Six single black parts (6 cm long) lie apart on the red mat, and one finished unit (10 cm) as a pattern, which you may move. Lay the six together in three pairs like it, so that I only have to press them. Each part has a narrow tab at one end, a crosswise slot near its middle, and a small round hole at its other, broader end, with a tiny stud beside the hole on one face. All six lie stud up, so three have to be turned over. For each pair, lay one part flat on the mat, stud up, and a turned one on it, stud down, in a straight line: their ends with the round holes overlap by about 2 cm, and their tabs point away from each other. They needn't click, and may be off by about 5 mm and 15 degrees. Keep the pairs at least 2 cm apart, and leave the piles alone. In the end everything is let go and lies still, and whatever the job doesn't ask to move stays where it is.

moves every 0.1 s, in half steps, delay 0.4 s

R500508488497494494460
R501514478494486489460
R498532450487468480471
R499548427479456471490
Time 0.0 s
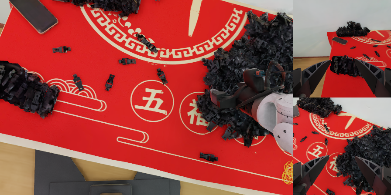C573 R575670306485584553597501526080e619587208 L416668303519559579597500476081e434654182

R499564403472442466500
R497574391468430465500
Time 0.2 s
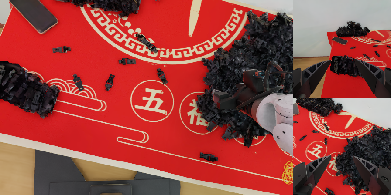C573 R575672304486585550595497530048e619587207 L416668303519559579597500476081e434654182

R498580385465426469500
R497582387463426473500
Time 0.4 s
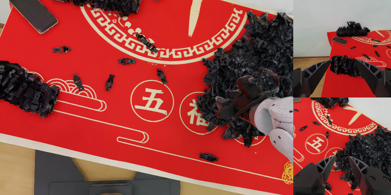C573 R576676297489590542588490546039e619587208 L416668303519559579597500476081e434654182

R499580401467436481500
R495574416470446489500
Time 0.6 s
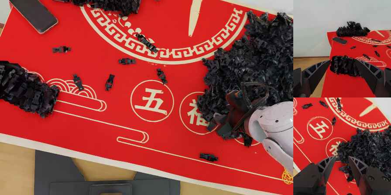C573 R576684286492595530572485568038e619586209 L416668303519559579597500476081e434654182

R498558448481466493500
R495542470490484498500
